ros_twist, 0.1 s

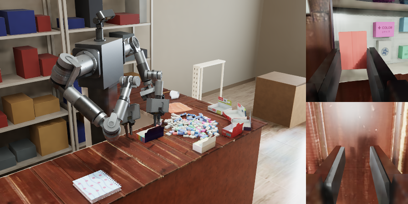R 257 -190 73, 12 -7 -99, -51 -86 0, 20. L 353 9 61, 4 -32 -95, -48 -84 26, 19. Camera 934 -1681 858, -32 88 -34, 94 34 0

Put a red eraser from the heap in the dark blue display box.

right_twist: {linear: {x: 0.000, y: 0.000, z: 0.000}, angular: {x: 0.00, y: 0.00, z: 0.00}}
right_gripper: {position: 0.018}
left_twist: {linear: {x: -0.001, y: -0.012, z: 0.006}, angular: {x: 0.00, y: 0.01, z: 0.03}}
left_gripper: {position: 0.015}
